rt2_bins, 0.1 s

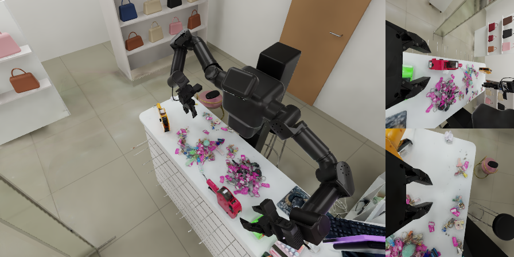R 57 -366 68, -20 -1 -98, -5 100 -1, 59. L 361 342 137, -6 -70 -71, -100 8 0, 79. Camera 808 438 1177, -46 -47 -75, -73 69 0

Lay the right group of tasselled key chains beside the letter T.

0 133 131 128 128 129 136 107 128 128 128 128 128 128 57
